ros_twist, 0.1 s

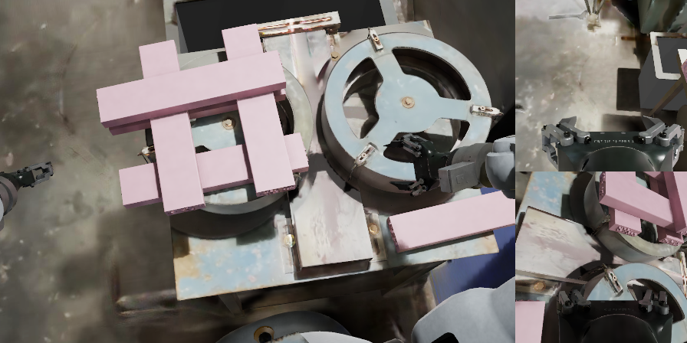R 350 -346 218, 45 36 -82, 89 -10 45, 75. L 610 374 170, 56 -10 -82, -12 -99 4, 101. Camera 98 28 1255, 30 -10 -95, -33 -94 0

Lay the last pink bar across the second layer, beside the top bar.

right_twist: {linear: {x: -0.072, y: -0.113, z: -0.030}, angular: {x: 0.06, y: 0.25, z: 0.01}}
right_gripper: {position: 0.076}
left_twist: {linear: {x: 0.000, y: 0.000, z: 0.000}, angular: {x: 0.00, y: 0.00, z: 0.00}}
left_gripper: {position: 0.101}
